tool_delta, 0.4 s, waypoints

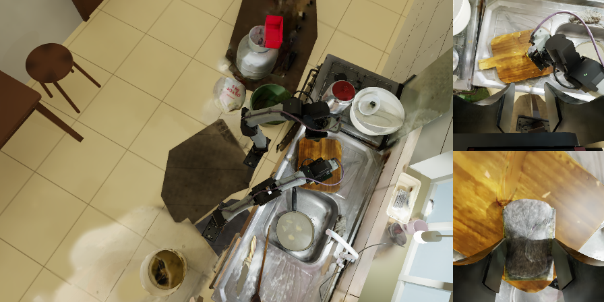R 511 1567 408, 59 73 33, 45 3 -89, 64. L 425 1224 493, 71 65 -25, -34 1 -94, 44. Camera 1638, 0 95 32, 100 0 0

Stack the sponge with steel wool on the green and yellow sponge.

R500500500500500500523 L501500499499500501499
